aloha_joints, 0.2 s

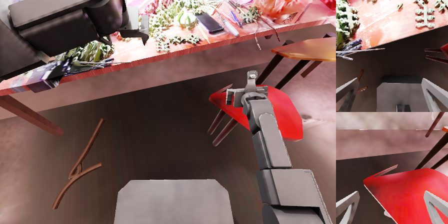R joints -6 9 -1 -87 1 0 35, 608 -289 -80, 84 -12 -53, -4 -98 17, 100. L joints 72 -30 -76 98 59 66 -88, 629 148 140, 33 1 -94, 2 -100 0, 99. Torso joints 120. Base. Camera 217 27 428, 49 0 -87, -1 -100 0
[1.253, -0.522, -1.323, 1.717, 1.035, 1.152, -1.533, 0.99, -0.101, 0.163, -0.019, -1.513, 0.012, -0.003, 0.617, 1.00, 0.120, 0.000, 0.000, 0.000]

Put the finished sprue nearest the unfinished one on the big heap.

[1.253, -0.522, -1.323, 1.716, 1.034, 1.152, -1.533, 0.99, -0.101, 0.163, -0.019, -1.513, 0.012, -0.003, 0.617, 0.99, 0.120, 0.010, 0.001, -0.005]
